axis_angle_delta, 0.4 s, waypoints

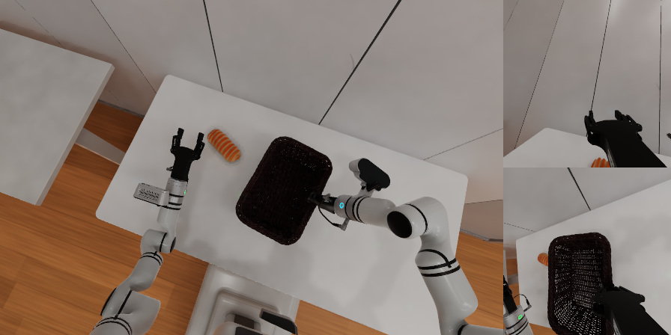R 425 -46 139, 8 36 -93, -15 -92 -37, 11. L 481 362 182, 98 8 19, 4 -98 21, 62. Camera 286 100 889, 22 8 -97, 34 -94 0

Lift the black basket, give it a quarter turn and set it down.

right position: -1.3 0.4 0.0; rotation: -0.01 -0.02 -1.00 25.9; gripper: 0.0
